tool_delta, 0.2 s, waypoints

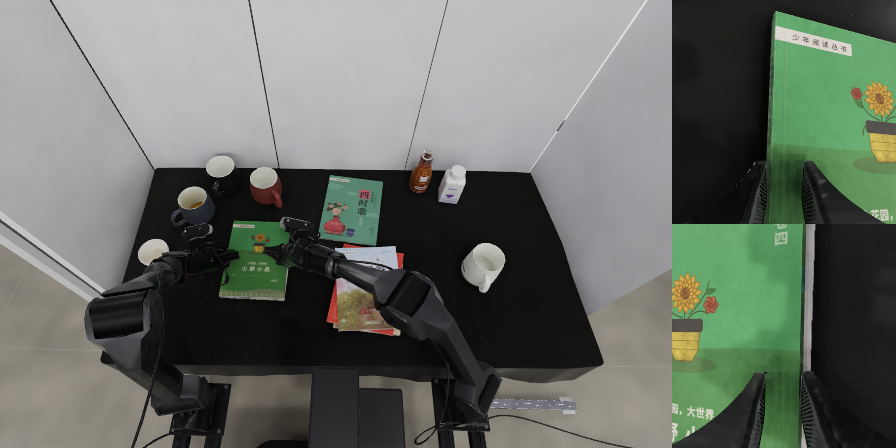R -125 940 473, -32 86 41, 93 36 -3, 19. L -283 946 478, 30 78 54, 94 -35 -2, 20. Camera 970, 1 85 52, 100 -1 0

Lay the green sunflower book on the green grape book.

R506507490498501501499 L505494494501499500499
